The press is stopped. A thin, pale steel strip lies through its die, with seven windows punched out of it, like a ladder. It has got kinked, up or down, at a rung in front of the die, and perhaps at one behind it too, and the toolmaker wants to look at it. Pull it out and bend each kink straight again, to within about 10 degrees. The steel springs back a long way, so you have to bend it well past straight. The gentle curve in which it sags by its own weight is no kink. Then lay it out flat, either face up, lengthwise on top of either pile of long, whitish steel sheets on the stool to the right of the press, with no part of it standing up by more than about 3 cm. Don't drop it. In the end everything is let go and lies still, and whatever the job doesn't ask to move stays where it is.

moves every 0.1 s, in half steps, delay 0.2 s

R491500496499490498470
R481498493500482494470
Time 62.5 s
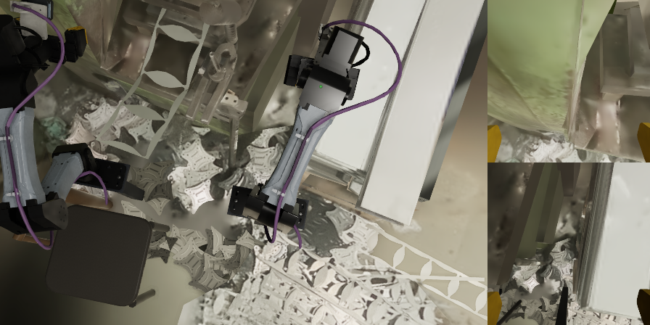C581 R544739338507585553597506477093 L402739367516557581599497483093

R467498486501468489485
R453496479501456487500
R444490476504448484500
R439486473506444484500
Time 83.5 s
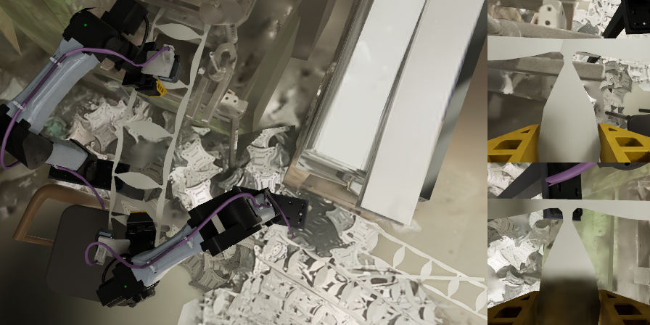C581 R435785261464564568520434572035 L458758336554582482479493403036

R525498539554492484490 L503498512498496499490
R523496539556492483490 L501500510
R521496534548492485490 L501500510
R519492526540492487490 L500500508
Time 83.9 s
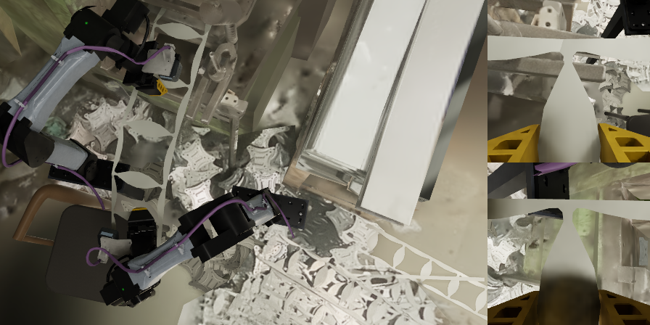C581 R436786264467556576518424563035 L459758337554582481478492403036

R518490522532492489490 L500500508
R516490521531492492490 L500500508
R516492521531492492490 L500500508
R516492521531492492490 L500500506
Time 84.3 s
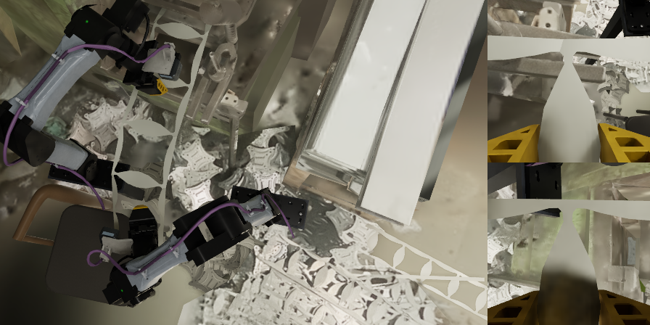C581 R436787265468552579516421559035 L459758337554582480478491403036

R512490515527492493490 L500500506
R509488512523492494490 L500502506
R509488512523492494490 L500502506
R509488512523492494490 L500502506
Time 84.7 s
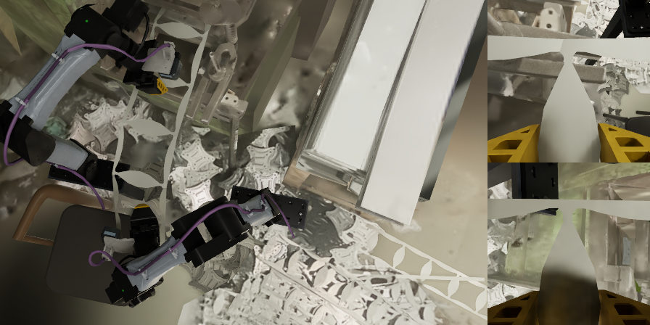C581 R437787266468550581514418556035 L459757337555581480479491403036

R511492518529492492490 L500502506
R513494524535492491490 L500502506
R511494524535492491490 L500502506
R511494526537492490490 L500502506
R511492526539492490490 L500502506
R510492530541492489490 L500502506
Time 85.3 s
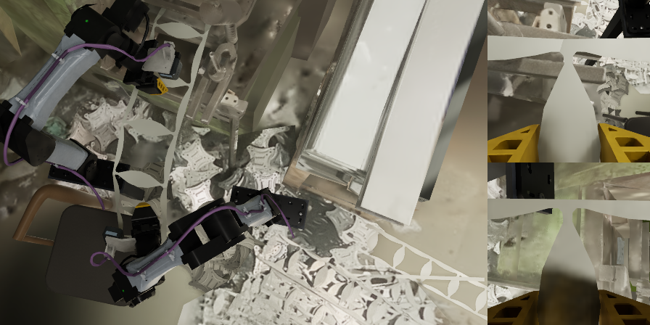C581 R438788267469546583513415552035 L459757337555581480479490403036

R511492532541492489490 L500502506
R509488527535492491490 L500502506
R508484523530492490490 L500502506
R508482521525492491490 L499502504
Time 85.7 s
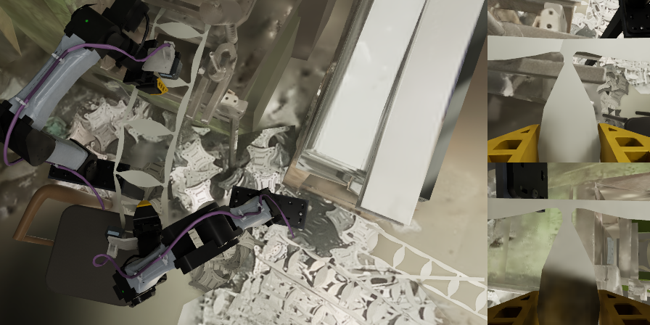C581 R439790269469539587511411544035 L459757337555581480479490403036

R507482519523492492490 L499502504
R507482517523492492490
R505482517523492492490
R504484515521494492490
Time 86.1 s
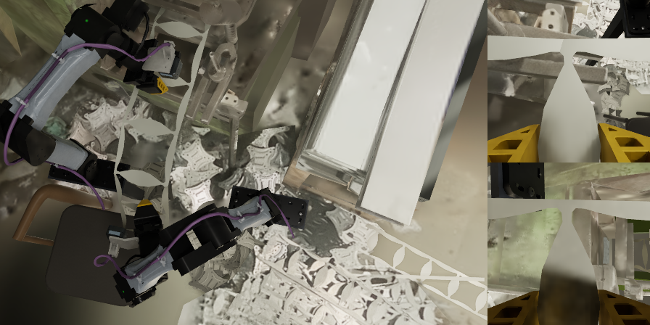C581 R439790270469537588511410542035 L459757337555581481479491403036

R501484512517494493490
R498486509513494494490 L498502499
R497488505509496495490 L498502499
R497490503505496497490 L499502496
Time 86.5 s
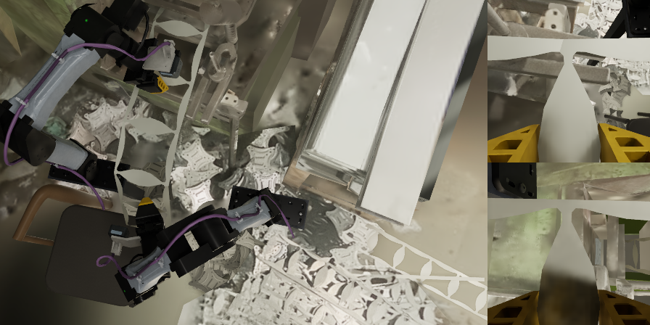C581 R440789271469532590509407536035 L459757338555581482480491402036

R499494502503498495490 L498502494
R499496502 L498502494
R499496502 L500502494
R499496502 L500502494
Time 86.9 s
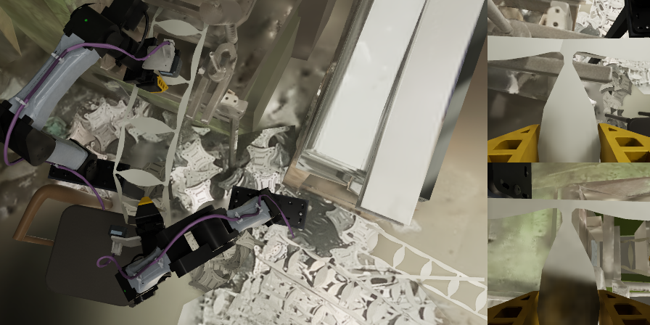C581 R440788271468530590509406534035 L459757338555582482481492402036

R501496502 L500502494
L500502494
L500502494
L500502494
L500502494
L498502494
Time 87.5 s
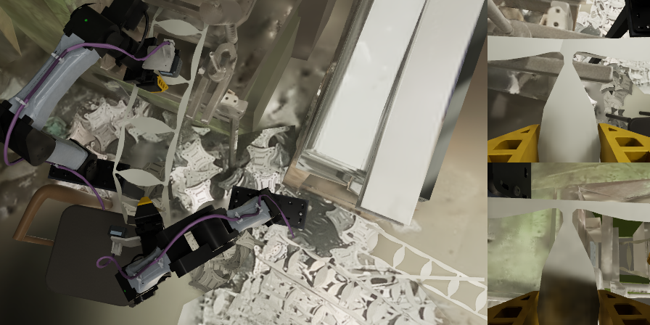C581 R439788271467529590508406534035 L459757339555582483480492402036

L498502494
L498502494
L498502494
L499502496
R499500490492500500490 L499502496
R497502482482500503490 L499500496502500499490
R494502471467502507490 L499500498508500498490
R491502459455502510490 L499500498512498497490
R487502452447500512490 L497498495514498498490
R484502448444500515490 L494494493516498498490
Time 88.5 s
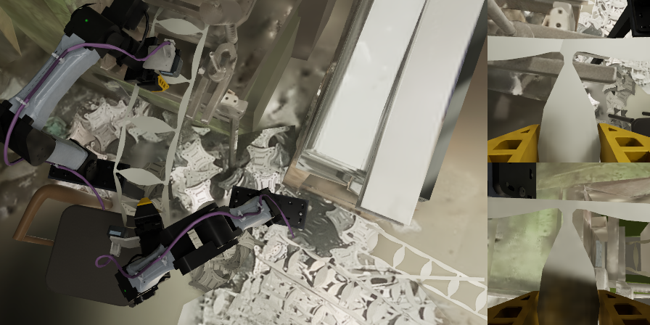C581 R439788270467536588509409540035 L460758339556581484480494402036

R482506457456502514490 L494494491513498501490
R483506459456502514490 L495498489511500501490
R481508460458502513490 L494498487511500501490
R483504459454502514490 L494498487511500501490
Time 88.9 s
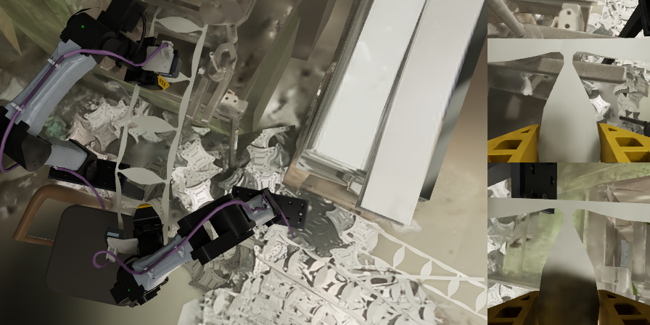C581 R439786266466550579512419557035 L460758341558581490481501402036

R482504463462502512490 L494494487509500502490
R482504465462502512490 L494494487509500502490
R482504463458502513490 L496494486511502501490
R479502460452502515490 L496494486513502501490
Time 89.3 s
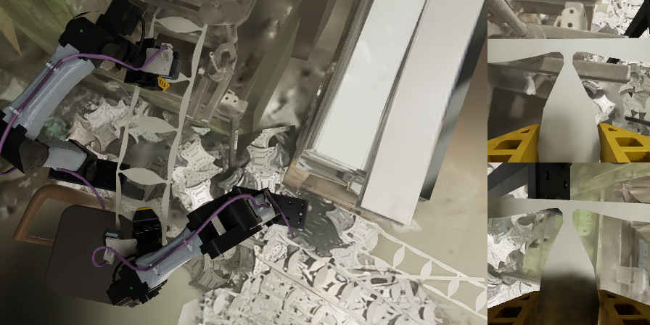C581 R438785263464559573514427566035 L460758341559581493482505402036

R481502462456502514490 L496494486511502501490
R481508468465502509490 L497496488506502500490
R483512474473502507490 L496496486
R483514476477502506490 L496496486
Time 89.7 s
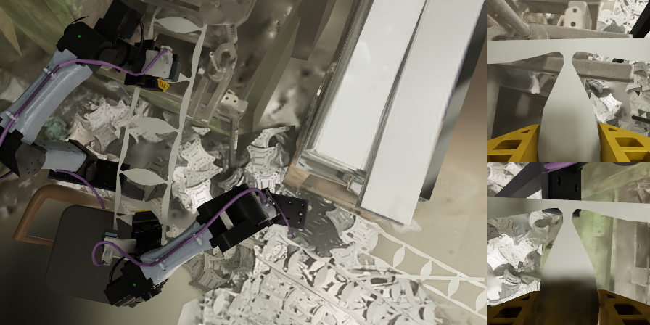C581 R438784260462565565517436575035 L460758341559581498482510402036

R483512476477502506490 L496496486
R484512477477502506490 L497496488
R486510479481502505490 L497498490
R489506480483502505490 L498500492
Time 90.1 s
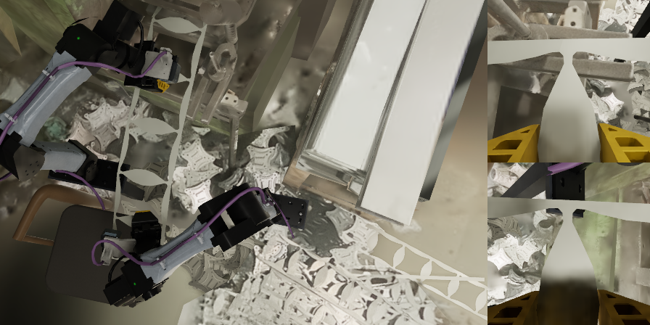C581 R437784260461567563518438576035 L459758340559581499482512402036

R491504482486500504490 L498500492
R494504485490500503490 L498500494
R495504489492500502490
R497506490
